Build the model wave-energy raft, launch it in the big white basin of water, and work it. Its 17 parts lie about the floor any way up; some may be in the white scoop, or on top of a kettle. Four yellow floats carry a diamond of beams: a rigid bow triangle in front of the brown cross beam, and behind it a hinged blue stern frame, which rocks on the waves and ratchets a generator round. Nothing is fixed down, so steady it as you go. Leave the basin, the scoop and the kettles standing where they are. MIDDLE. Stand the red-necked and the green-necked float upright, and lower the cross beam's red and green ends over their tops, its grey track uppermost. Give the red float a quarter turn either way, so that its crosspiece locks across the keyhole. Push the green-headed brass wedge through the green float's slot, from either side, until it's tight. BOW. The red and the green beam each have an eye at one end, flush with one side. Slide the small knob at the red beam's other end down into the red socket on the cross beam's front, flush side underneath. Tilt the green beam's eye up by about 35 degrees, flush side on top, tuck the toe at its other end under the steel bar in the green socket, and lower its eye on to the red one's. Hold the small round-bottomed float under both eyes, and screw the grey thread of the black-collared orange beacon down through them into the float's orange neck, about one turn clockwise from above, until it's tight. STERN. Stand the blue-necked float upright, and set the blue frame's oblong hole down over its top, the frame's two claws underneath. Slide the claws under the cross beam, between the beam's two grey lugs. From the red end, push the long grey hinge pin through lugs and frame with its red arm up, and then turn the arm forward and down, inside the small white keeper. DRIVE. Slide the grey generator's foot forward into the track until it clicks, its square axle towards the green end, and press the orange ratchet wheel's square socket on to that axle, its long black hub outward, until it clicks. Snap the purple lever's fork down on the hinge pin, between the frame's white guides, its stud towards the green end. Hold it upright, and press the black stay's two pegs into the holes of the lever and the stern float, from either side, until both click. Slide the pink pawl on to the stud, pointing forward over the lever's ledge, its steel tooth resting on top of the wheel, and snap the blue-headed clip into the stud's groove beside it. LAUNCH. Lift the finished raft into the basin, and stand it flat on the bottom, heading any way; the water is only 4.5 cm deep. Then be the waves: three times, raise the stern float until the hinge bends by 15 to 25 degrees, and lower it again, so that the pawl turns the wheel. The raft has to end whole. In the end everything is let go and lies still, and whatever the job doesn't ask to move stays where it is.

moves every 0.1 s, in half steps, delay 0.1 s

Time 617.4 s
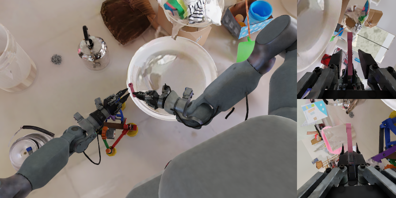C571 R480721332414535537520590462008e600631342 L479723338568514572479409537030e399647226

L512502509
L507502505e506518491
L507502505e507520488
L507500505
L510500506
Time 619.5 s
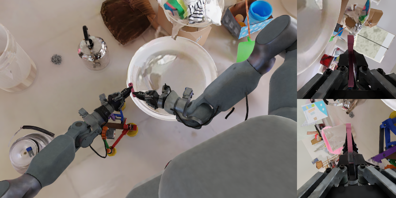C571 R480721332414534537520590462008e600631342 L484724343568513572479409537008e402655225

hold
R500500500500500500514
R500500500500500500511
R500500500500500500509
hold
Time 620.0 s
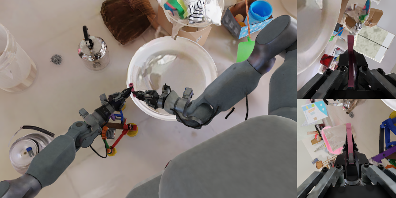C571 R480721332414534537520590462017e600631342 L484724342568513572479409537008e402655225

hold
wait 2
R521490491
R539482483
R546484481e506464502
R538488485e493466508
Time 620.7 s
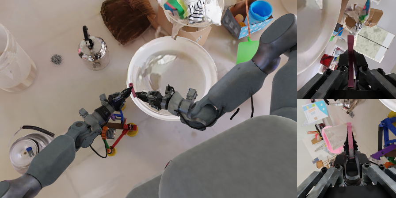C571 R486718330414534537519590462018e602628342 L484724342568513572479409537008e402655225

R526492489
R521494491501500498521
R519492495500500500521e480476507
R519494495500500500515e467472513
R510496495
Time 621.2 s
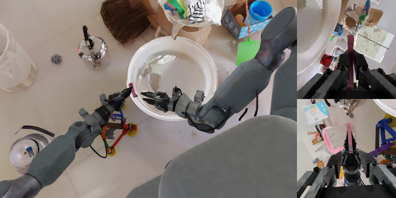C571 R491716328414534537519590462038e599622344 L484724342568513572479409537008e402655225

R509498495501500498522
R508496497500500500521e467482508
R510496497500500500515e454478512
R510498495501498498505
R512498496
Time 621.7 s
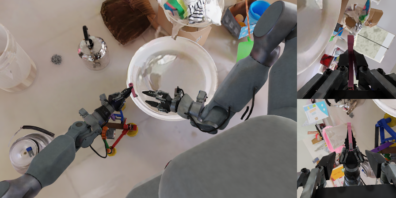C571 R493715327414535537520590462059e592618346 L484724342568513572479409537008e402655225

R510498497e466486506
R504498500e466490506
hold
hold
hold
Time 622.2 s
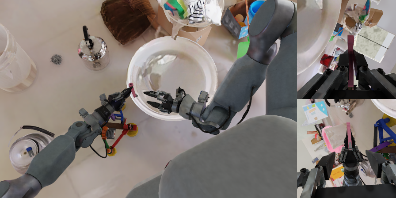C571 R494715326414535537520590462059e588616346 L484724342568513572479409537009e402654224

L490500494500506511492
L479500488501510524492
L475496488501510524492
L480496486502510522492
L481498482501512524492
L478498485502510522492
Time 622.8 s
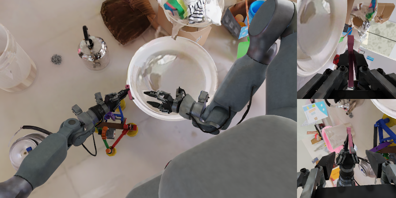C571 R494715326414535537520590462059e588616346 L479725339570526566499407537009e399649223

L479496488502512522492
L478500485501512526492
L479496488502510522492
L480494486502510522492
L479500483501512526492
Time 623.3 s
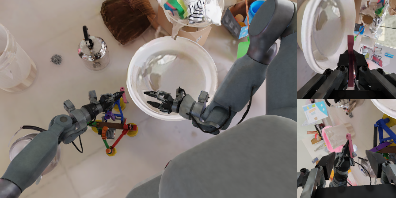C571 R494715326414535537520590462059e588616346 L474726336569540560522409535009e396642220

L480496486502512522492
L481496484502512522492
L477500482501512526492
L480496486502510522492
L482496485502510522492
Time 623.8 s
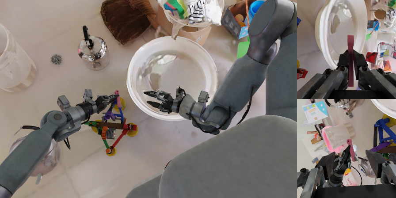C571 R494715326414535537520590462059e588616346 L467726332564555554545416531009e395636218

L479502481501512524492
L481498484502512522492
L481500484502510522492
L478502480500512522492e494470500
L479502481500512522492e495470502
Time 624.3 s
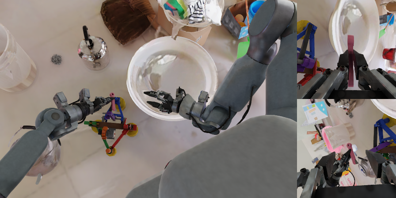C571 R494715326414535537520590462059e588616346 L461727329557567549564427525009e394632216

L476504484501510524492
L477506482502510522492
L477504482502510522492
L484504485500508515492
L489502485501508513492
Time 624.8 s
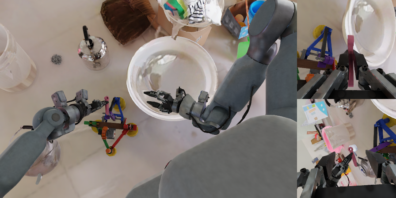C571 R494715326414535537520590462059e588616346 L455728325546577545580442517009e393626215

L481508484499510519492e497476503
L478508480500510522492e497474503
L484504487500508515492
L484506485500506515492
L477508482501508520492
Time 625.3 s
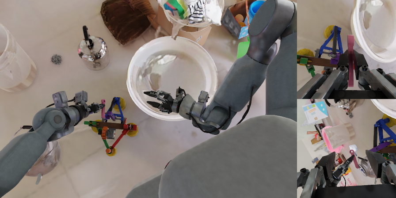C571 R494715326414535537520590462059e588616346 L450730322537583542588454511009e393623215

L480508479501510520492
L483508483500508515492e499480502
L483508483500508515492e498478506
L479510483501510520492
L481510484501510520492
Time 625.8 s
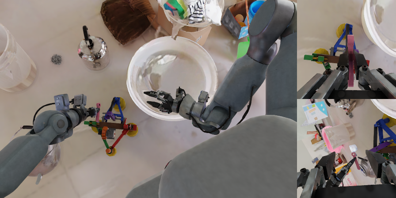C571 R494715326414535537520590462059e588616346 L443733318525588541596471503009e392620215

L488508487500508515492
L489512485499508514492
L487518484500508517492
L487520484500508517492e500486515
L497514490501506509492e500484515
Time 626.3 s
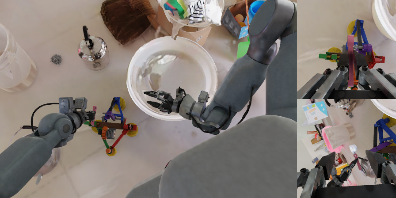C571 R494715326414535537520590462059e588616346 L438736315514591540599486497009e392619216

L498514495500504506492
L500518496500504506492
L500522496501504509492
L498522493502502507492
L503520493500502506492
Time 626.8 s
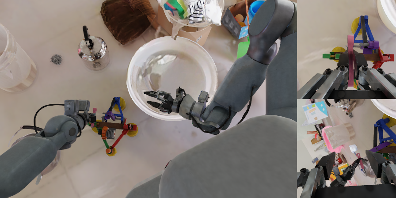C571 R494715326414535537520590462059e588616346 L437740314509591540600493494009e393618220

L503518493498504506492e502492522
L506514496e502492522
L501512498501502503492
L498512499
L501514496499502502492
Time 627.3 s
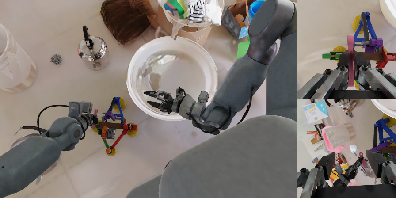C571 R494715326414535537520590462059e588616346 L438743314507591540600496492009e393618224

L501512496
L501512498499500504492
L499512497
L503512497501502503492
L501512498
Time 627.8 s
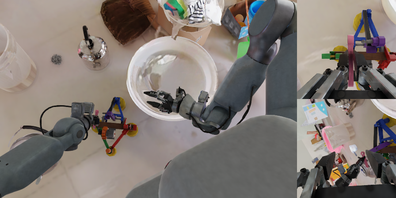C571 R494715326414535537520590462059e588616346 L438746314506591540600498491009e393619226

L501514496
L501512498499500502492
L501512498499502504492e502498516
L501508498
L499504497
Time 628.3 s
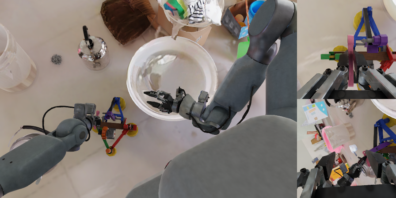C571 R494715326414535537520590462059e588616346 L439748313505592539599500489009e393620228

hold
hold
hold
R500500500500500500520 L503502499
R500500500500500500520 L506502500
R500500500500500500514 L511502498
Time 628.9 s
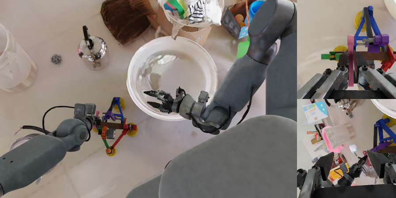C571 R494715326414535537520590462075e588616346 L439749314504592540599500490009e394620229

Re475494503 L511502498
R500500500500500500521e471494504 L511502498
R501500498500500500521 L513502501
R502500501499502502515 L515502500
R502500501499500502505 L513500499
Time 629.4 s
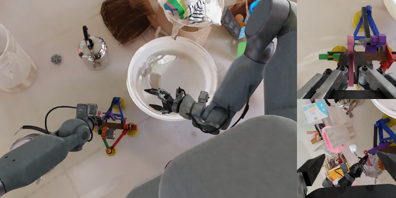C571 R494715326414535537520590462096e585615347 L440749314504592540599500490009e394620230

Re484496502 L507500498
L504500500
L504500500
L504500500
hold
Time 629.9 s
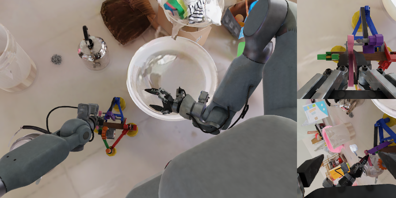C571 R494715326414534537520590462099e584615347 L441749313504592540599500490009e394620230

hold
hold
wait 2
L504500500502500501508
L507502498504500501500
L511502498504500500500
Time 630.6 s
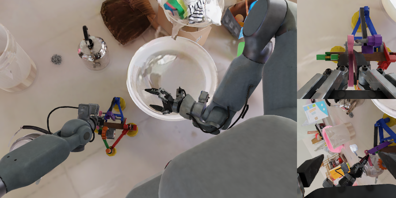C571 R494715326414534537520590462099e584615347 L442749314504591541600500490009e394621230

L511502498
L510502497504500500500
L509500499
L509502495504500500500
L508502497
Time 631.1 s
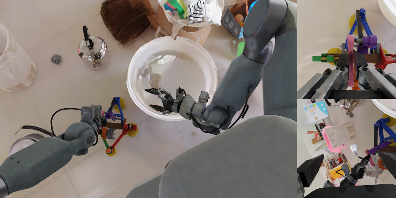C571 R494715326414534537520590462099e584615347 L445749314504590544600500490009e394622230

L507504494502500501500
hold
hold
hold
hold
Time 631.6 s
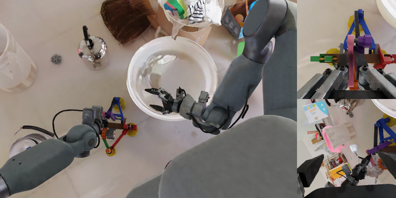C571 R494715326414534537520590462099e584615347 L446749313504589545600500490009e394623230

L503500499502502501500
L507500498
L510500497503500499500
L511500500
L510502497503500499500
L509502499
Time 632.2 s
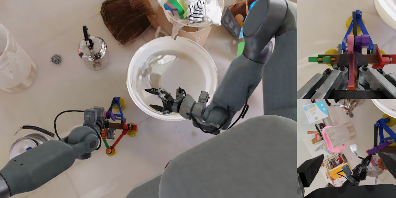C571 R494715326414534537520590462099e584615347 L448749313505588547599500490009e394623230

L505502498
hold
hold
hold
L502500501500500500514
L502500501500500500511
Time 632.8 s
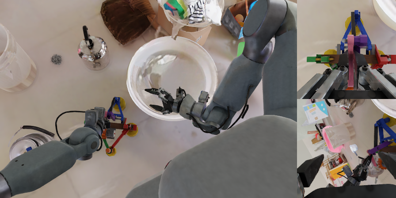C571 R494715326414534537520590462099e584615347 L448750313505588548599500490010e394624230

L500500500500500500508
hold
hold
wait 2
L498488495
L498478489
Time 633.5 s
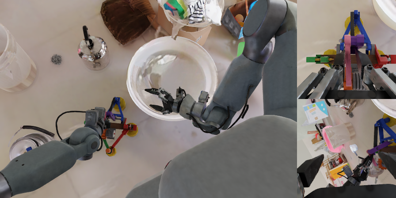C571 R494715326414534537520590462099e584615347 L449749313505588548599500490019e394624230

L500472485
L500474485
L500474485
L499484491
L501486492500500500522
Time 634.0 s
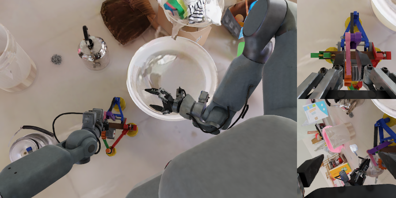C571 R494715326414534537520590462099e584615347 L448743310505588548599500490019e393620224

L499486491500500500522
L497484490500500500534
L497484490500502500523
L500490494500502500514
L501496496
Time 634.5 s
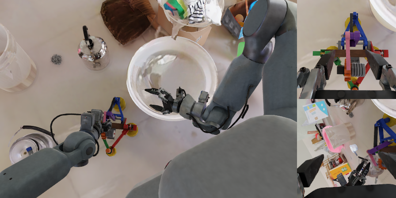C571 R494715326414534537520590462099e584615347 L448740308505588548599500490058e393619220

hold
hold
hold
L486502497499498504500e500496500
L452506490495494507500e498484493
L411512480490490509500e498470482
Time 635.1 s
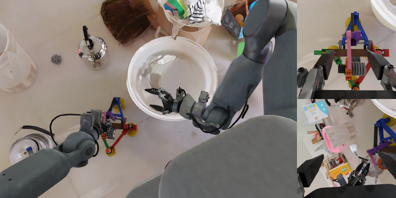C571 R494715326414534537520590462099e584615347 L445740307503588547600501491058e393617219

L363512470487482512500e499458470
L332506458484476513500e501450460
L314500444484470513500e504446450
L306492431485464511500e507450445
L312486420486462508500e510456437
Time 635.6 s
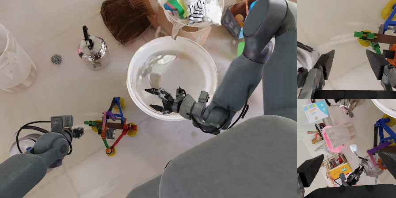C571 R494715326414534537520590462099e584615347 L406741294487594533599510512058e393607209

L327482415489460502500e512466436
L351484414492460499500e512476436
L376486417495462496500e513486440
L407490425497466492500e511492449
L429492440498470493500e510498459
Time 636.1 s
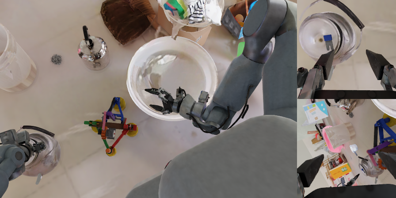C571 R494715326414534537520590462099e584615347 L374738272481596520590509542058e396601195

L450496457500478496500e507502471
L471498476501488496500e505502483
L487500490e501502492
L495500496
hold
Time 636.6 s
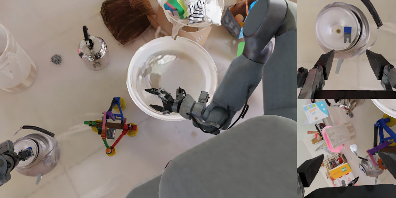C571 R494715326414534537520590462099e584615347 L367738267482597519586506551058e397601190

hold
hold
hold
L497510503500500500484
L493522506503502499484
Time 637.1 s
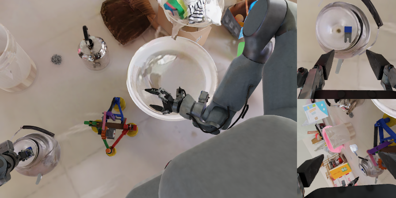C571 R494715326414534537520590462099e584615347 L367739267482597519586506551055e397601190

L489528506504502500488
L486528503504502501500
L487528506504502501500
L489524506
L490526505502502501489
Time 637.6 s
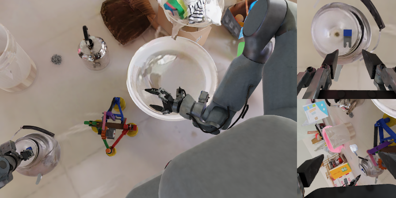C571 R494715326414534537520590462099e584615347 L365745268483596522587504550044e396603194

L491526507504502500489
L490530505504502501492
L488528504
L490528505502502501500
L491528507
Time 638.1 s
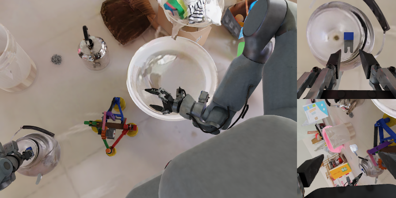C571 R494715326414534537520590462099e584615347 L363752270483595526588502548033e394605202

L491528505
L493526508
L493524506
L495514502
L497506501500500500467
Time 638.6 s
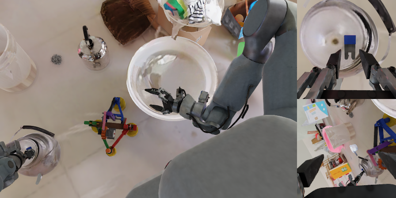C571 R494715326414534537520590462099e584615347 L362757272483595526588503548033e393607208

L501504498498498499467
L500504496498498499478
L500504496500500500482
L500502496500500500482
L500502496498500499482
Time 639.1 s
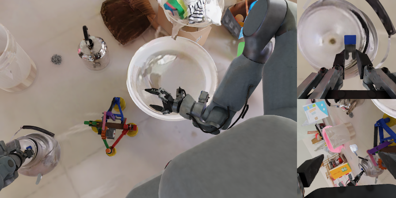C571 R494715326414534537520590462099e584615347 L362757272483595526588502548019e393607209

L500490496
L500478496
L499470502
L501466509
L501466509
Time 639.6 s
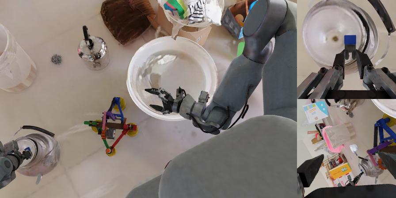C571 R494715326414534537520590462099e584615347 L362754271484596525588503548019e393605205

L500464511
L501468509
L501482509
L501492509
L500496506
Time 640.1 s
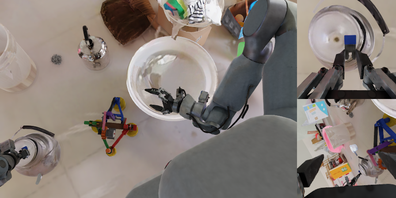C571 R494715326414534537520590462099e584615347 L362748271484595525588502548019e394604200

L500496506
L500496506
L500496506
L500496504
L500498504
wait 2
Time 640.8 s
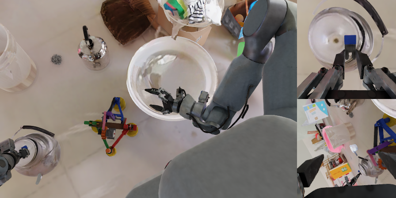C571 R494715326414534537520590462099e585615347 L362748272484595525588502548019e394603200

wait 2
R500506500496502499500e504502500
R505520498484508498500e520506497
R507534492465514497500e543512493
R508542480451516500500e565516489
R500536468442516505500e577520483
R493524457434514509500e586522478
